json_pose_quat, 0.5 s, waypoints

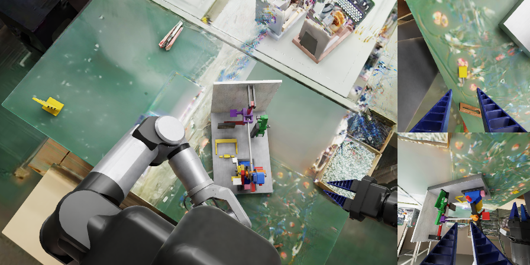R 404 -237 209, 1 70 -72, -99 -12 -12, 23. L 141 -43 74, 0 0 -100, 97 -25 0, 43. Camera 118 25 1130, 24 15 -96, 53 -85 0
{"right": {"position": [0.404, -0.237, 0.209], "rotation": [0.289, -0.709, 0.598, 0.239], "gripper": 0.023}, "left": {"position": [0.141, -0.043, 0.074], "rotation": [0.001, 0.792, 0.611, 0.001], "gripper": 0.043}}

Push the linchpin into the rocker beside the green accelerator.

{"right": {"position": [0.404, -0.238, 0.208], "rotation": [0.289, -0.708, 0.598, 0.238], "gripper": 0.024}, "left": {"position": [0.138, -0.046, 0.016], "rotation": [-0.001, 0.801, 0.599, -0.002], "gripper": 0.044}}
